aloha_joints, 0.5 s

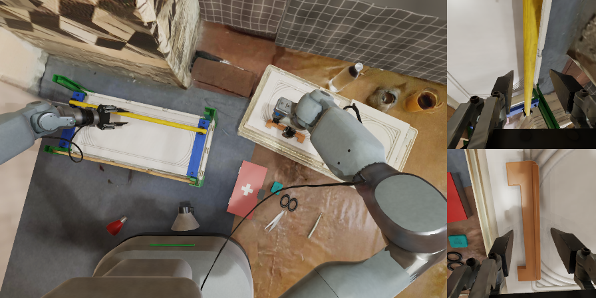R joints 27 38 -106 72 48 -26 -39, 463 -425 193, 0 1 -100, 90 -43 0, 47. L joints -15 -50 106 -62 147 26 -19, 521 211 149, 18 -55 -82, 92 -21 34, 44. Camera 303 -199 1137, 9 2 -100, 0 -100 -2
[-0.256, -0.867, 1.855, -1.088, 2.570, 0.457, -0.325, 0.43, 0.464, 0.658, -1.847, 1.262, 0.834, -0.447, -0.674, 0.46]

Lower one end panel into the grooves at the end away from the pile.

[-0.256, -0.867, 1.855, -1.088, 2.570, 0.457, -0.325, 0.44, 0.458, 0.672, -1.864, 1.253, 0.855, -0.438, -0.657, 0.00]
